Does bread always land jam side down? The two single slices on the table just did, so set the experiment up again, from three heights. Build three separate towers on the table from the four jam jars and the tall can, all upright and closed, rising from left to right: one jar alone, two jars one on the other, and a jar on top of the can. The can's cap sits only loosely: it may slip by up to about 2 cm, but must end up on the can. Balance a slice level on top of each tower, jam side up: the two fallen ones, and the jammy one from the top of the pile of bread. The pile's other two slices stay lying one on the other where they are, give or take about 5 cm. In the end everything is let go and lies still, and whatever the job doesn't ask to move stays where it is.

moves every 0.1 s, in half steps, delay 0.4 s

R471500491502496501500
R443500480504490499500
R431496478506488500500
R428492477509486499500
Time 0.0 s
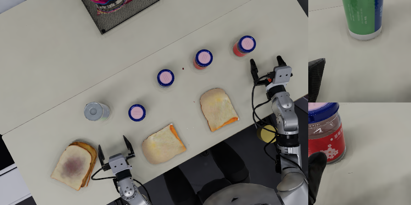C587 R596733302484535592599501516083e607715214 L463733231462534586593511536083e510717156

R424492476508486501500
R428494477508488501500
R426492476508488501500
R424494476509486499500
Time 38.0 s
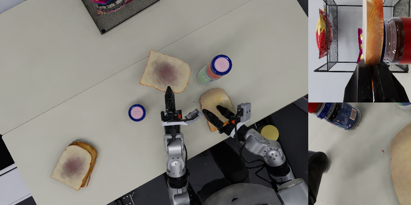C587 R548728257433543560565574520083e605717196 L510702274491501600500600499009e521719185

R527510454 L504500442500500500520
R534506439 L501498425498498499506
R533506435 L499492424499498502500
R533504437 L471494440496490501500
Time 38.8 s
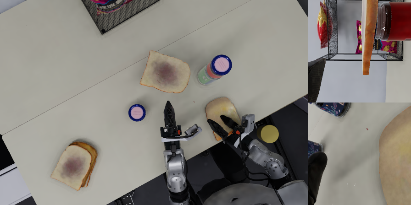C587 R554735248432541561563575519083e609712183 L509703261488503599500600497083e522721174

R502476494 L435512479489480494500
R501462498 L433510481491480495500
R501454498 L427512479489478494500
R499458496 L436512482491482495500
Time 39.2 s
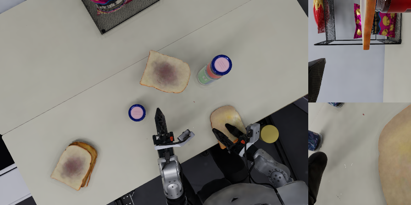C587 R557735241433543561564574519083e612707176 L500702256479507598500600493083e521721171

R525474481498502512500 L439516481491482495500
R551486464495504522500 L437518480489482494500
R565488460496506526500e532420447 L433516481489480494500
R564486464497506529500 L431518480489480494500
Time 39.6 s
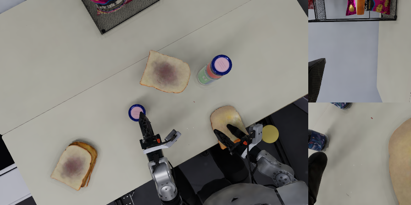C587 R557729241433543560565574519083e614705175 L489703253468513594504599488083e518721171

R566486464497506529500 L429522478489480494500
R566488464497506529500 L431522478490480493500
R569496461495506530500 L426522476490478493500
R572502460492506533500 L420524475490476493500
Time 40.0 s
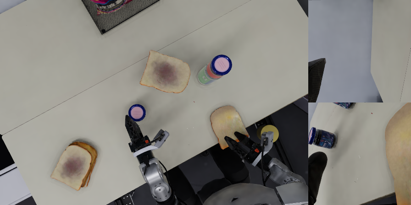C587 R565726234429537560556582514083e617696168 L479705250458518589507598483083e515720172

R558506468492504525500 L432520476492480493500
R541532484492504525500 L432520476492480493500
R527556496491502529500 L424520474492478493500
R520558496488502524500 L434518477492480493500
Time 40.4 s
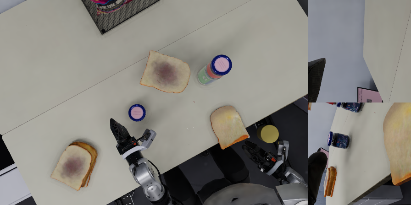C587 R576725227426525562539592509083e620686165 L467708247449524582512597479083e512719173

R519564492484502522500 L431520474492480491500
R519568493485500527500 L424520474492478491500e465482506
R518562495487500521500 L433516474492480491500
R502546501488500511500 L435516475494480492500
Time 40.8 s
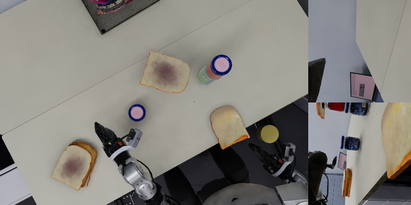C587 R582730226423513563521597506083e621690168 L456711243441530575518596476083e508718174

R489530509492500506500 L438516478494480492500
R480520517494498505500 L433514474494480494500
R489518507493500502500 L454508479497486497500
R492510506 L460506481497488497500
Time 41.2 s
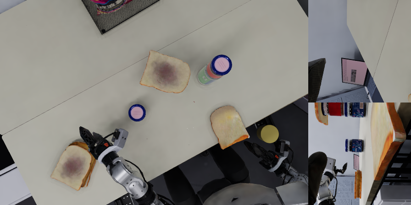C587 R583739227422504563506600501083e621699175 L445715240434536566525593474083e503715175

R491506508 L463502484499488497500
R488504511 L461500483499488497500
R489502509 L465500485499488497500
R492502506 L469498486499490497500
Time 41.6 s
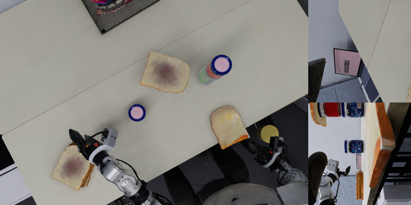C587 R580742230422503562502600499083e619703178 L437717237430540559530592473083e500713178

R492500506 L473498487499492497500
R492500506 L473496485500492500500
R492500506 L473496487500492500500
R494502505 L475494488500492500500
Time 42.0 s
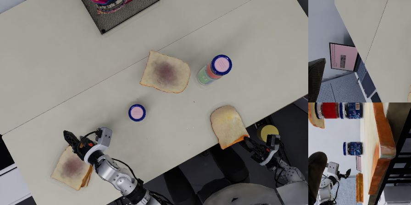C587 R577743232422503562502600498083e618704179 L433719236428543555533590473083e498711179

L480492490500494500500
L486492491
L488490492
L488490492
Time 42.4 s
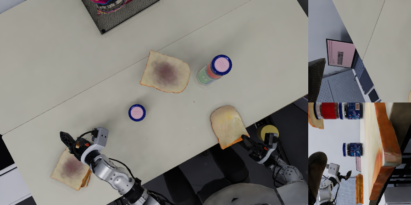C587 R575743233422503562502600498083e618705179 L430720235427544553535590473083e497710180

L490488493
L490488493
L493492496
L497496497
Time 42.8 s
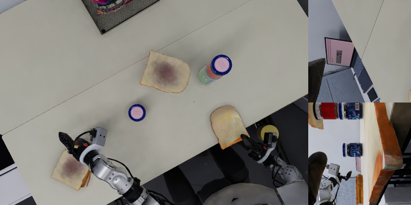C587 R575743234422503562502600497083e617705179 L429720235427545552536589473083e497710180

hold
hold
hold
hold
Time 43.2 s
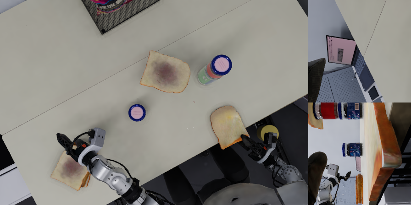C587 R575743234422504562502600497083e617705179 L428719234426544551535590474083e496710180

R500500500501500498460
R500500500500500500460
R500500500500500500460
R500500500500500500460
R500500500500500500463
R500500500500500500480
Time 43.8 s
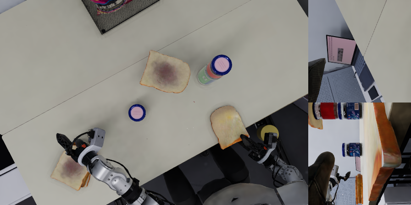C587 R575743233422504562503600497059e617705179 L428719234426544551536590474083e496709180

hold
hold
hold
R499470504511498493497
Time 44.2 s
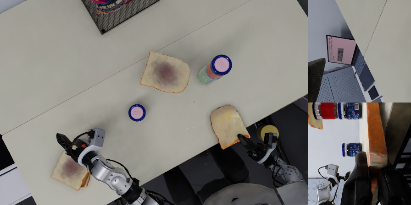C587 R575743233422504562503600497004e618705179 L428719234426544551535590474083e496709180

R497440510520496483497
R494438511522496484497
R486438523526492485497
R482440530529488482497
R480434536533486477497
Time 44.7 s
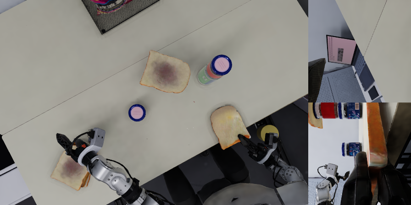C587 R575741233422505562506600499004e618704178 L428719234426544551535590474083e496709180

R480434536533486477497
R480434536534486477497 L498524499
R480434538536486480497 L496548499
R480432538536486480497 L497554501
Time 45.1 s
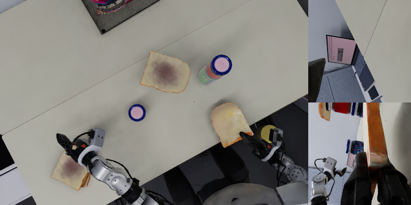C587 R573730237419504558516598515004e621700177 L428719234426544551536590474083e496710180

R480432538536488480497 L503546505
R488454524564490464497 L501524484
R494478511594494450497 L499514462
R501494504615496436497 L495500448
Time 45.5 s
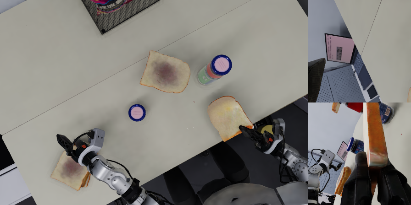C587 R570719243414505551527589536004e624700181 L427723233425544550535590475083e497710180

R497496501620494431497 L494494448
R496496499623492430497 L497478470
R495498496622492432497 L499462489
R495500494620492431497 L500446500
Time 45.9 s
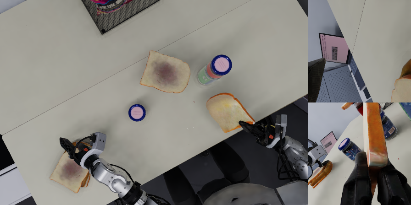C587 R568713247413504549541560569004e624701183 L427728229426544550536590474083e498711177

R494500494621492429497 L499440502
R497470497588496448497 L507458473503504503500
R501442498555500467497 L514480444507508504500
R501420503533502481497 L518494430506512506500
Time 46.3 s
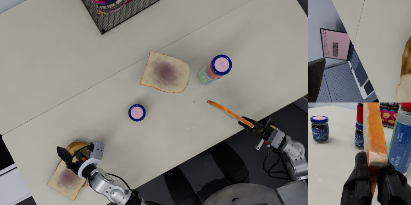C587 R568713248413503550548481586004e619705181 L426724223426544551536590474083e497712171

R502416507528504486497 L515488431510514507500
R501418509527506488497 L516486430512514510500
R501420509526506490497 L516488430512512508500
R500426515527506488497 L516488430512512508500
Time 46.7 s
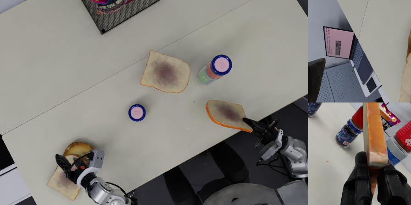C587 R568708248413505549533431565004e617707181 L428720216427544552535590473083e498712165

R498430518527506488497 L515488425510512507500e523476428
R500436519525506489497 L513490425510512509500e522470431
R498444525525508489497 L513492425510512507500
R497450530525508487497 L515494421513510506500
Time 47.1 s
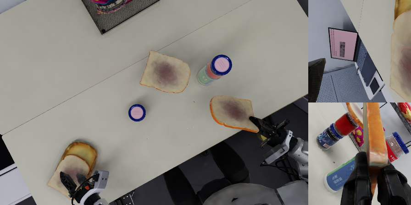C587 R569694250415505552527419552004e621705184 L431720203430539560529592475083e503711152

R496458532525508487497 L513492420511510506500
R491468549528510484497 L511510426510510507500
R485474569531512481497 L509530432510512507500
R480490582529512480497 L505552451507508504500
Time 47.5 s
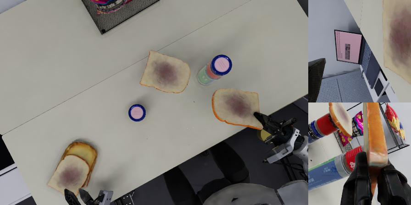C587 R568684253416503554522410539004e625704192 L434720190433533567523594476083e507707140

R481506586527512481497 L500562473504506501500
R483514579522512484497 L500560487
R483520568519510485497 L489542501500500500500
R486522558517508486497 L483526507
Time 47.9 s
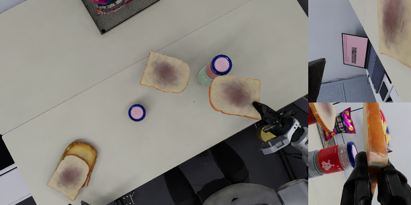C587 R564678261418502557513403521004e627702204 L436722180438525574516597481083e507703136

R488520551516506488497 L477514512
R491512541516504490497 L482512505
R496510526510504495497 L482510503
R500506515507502498497 L482506503
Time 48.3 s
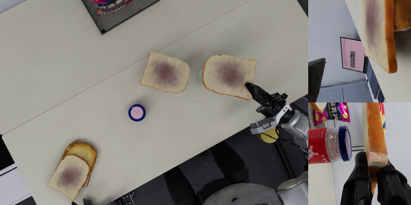C587 R561680274421502561504400509004e625701215 L435730181440523577515597482083e503703139

R500502506506502500497 L484504503
R501500504506502500497 L487504500
R503500505506502502497 L488506498
R502500507506502502497 L485504500
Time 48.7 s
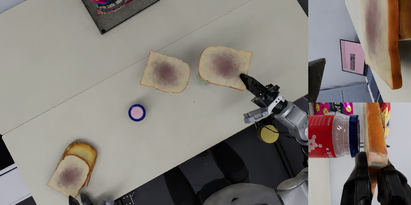C587 R559685280422503563499400504004e624700219 L432731185440523577515597482083e500703142

R502500507 L487506500
R502498507 L490504497
R503496505 L494504492
R503494505 L495502490
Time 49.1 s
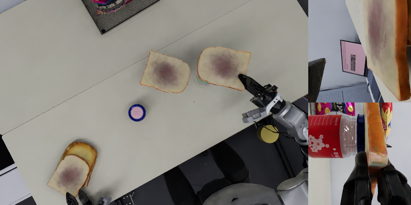C587 R559687280422503563499400503004e624701218 L430731187440523577515597482083e498703144

R503494505 L495502490
R503494505 L497502491
R503494505 L497500489
R503494505 L499500491
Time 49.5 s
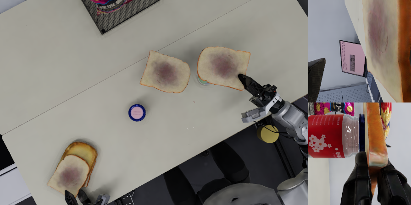C587 R559687280422502563499400502004e624701218 L429732188440523577515597482083e497703146

R501494503 L498500493
R501494503 L497498497
R501496503
hold
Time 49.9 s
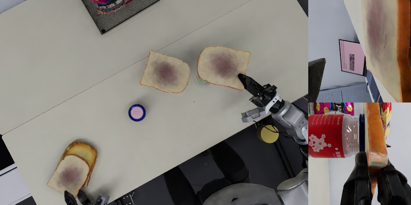C587 R559687280422502563499400502004e624701218 L429732188440524576515597481083e497703146

hold
hold
hold
R498498499502500501540 L500500500500502500460
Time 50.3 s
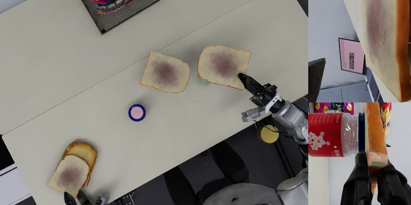C587 R559687281422502563499400502004e623701218 L429732187439524576515597481083e497703146

R500498500500500500540 L500500500500502500460
R499500497500500500540 L502502501500502500460
R499500497500498500540 L503504503498502499460
R501500498500500500536 L504502501498500499464
R501502498500500500521 L502502501500500500481
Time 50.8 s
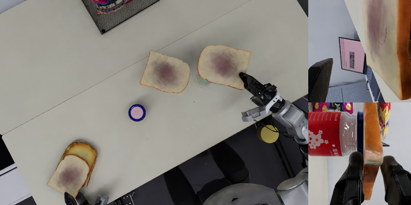C587 R559687281423501563499400501024e623701219 L428732187439524575515597482059e496703146

R500502500500500500507
L499502496
hold
hold
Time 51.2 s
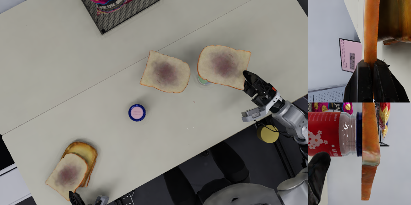C587 R559687281423501563499400501079e623701219 L429732187440524576515597481004e496703146

L503470503512500510497
L506440506524502518497
L523432526527504519497
L541446542522504516497
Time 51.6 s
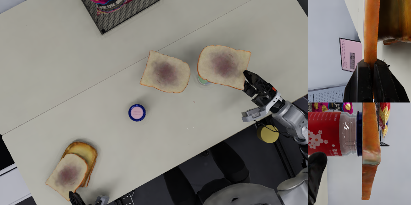C587 R559687281423501563499400501083e623701218 L429732187439523576515597482004e497703145

L547458549515506511497
L547464551510506509497
L551474552505506506497
L558480556503506503497
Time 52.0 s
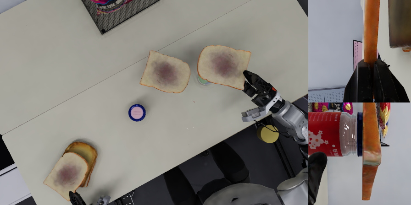C587 R559687281423501563499400501083e623701218 L432725190440511579507599492004e500705144

L538486537
L540490540502506501497
L548494547502508501497
L562494557502510501497
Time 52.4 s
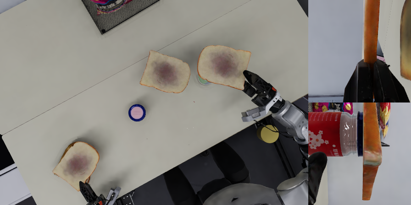C587 R559687281423501563499400501083e623701218 L441721199443505582503600496004e508710144

L542494541501506503497
L541492542501506503497
L549494549502508501497
L562492562502510501497
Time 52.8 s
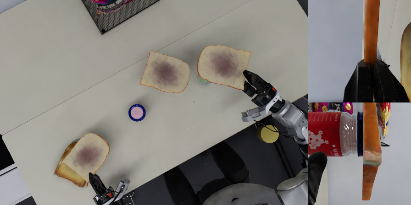C587 R559687281423501563499400501083e623701218 L449719207446504584503600497004e513713146

L543494543502506501497
L545494544501506503497e516508509
L553494550502508501497e519508514
L567494561502510501497
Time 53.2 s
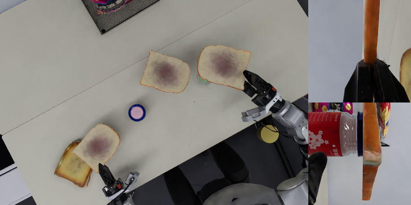C587 R559687281423501563499400501083e623701218 L457719214449504586502600497004e518716148

L547496544502506501497
R511500493 L546494546502508501497
R520498483 L555496553502508501497
R528496477 L568494564504510501497
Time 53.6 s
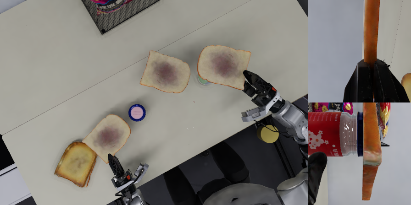C587 R559687281423501563499400501083e623701218 L465718222452503588502600497004e521718151

R516490484 L549494545502508501497
R516490484 L544496541502508501497
R518490483 L545500542504508501497
R521492479 L549502545504508501497
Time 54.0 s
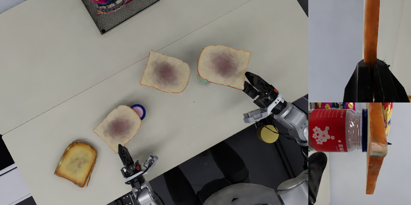C587 R561688279423502564498400502083e625701216 L473718230455503589502600498004e525719155

R518490483 L544502539504508501497
R512492489 L533498529504506501497
R512490489 L523500520504504499497
R512490487 L518502516
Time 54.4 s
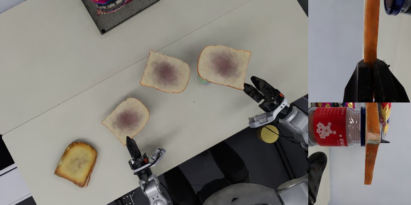C587 R565687276423502564499400501083e627700212 L479719236457503590501600497004e528720158

R515490486 L517504514
R512490487 L515504513
R512492487 L515504513504504499497
R512492487 L515504513
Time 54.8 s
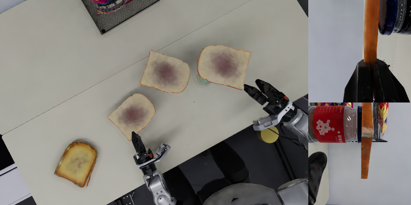C587 R567686274423501564499400501083e628699209 L482721239459503591500600497004e530721160

R512494489 L515502513504504499497
R509496492 L515498513
R506498495 L515496513
L515496511
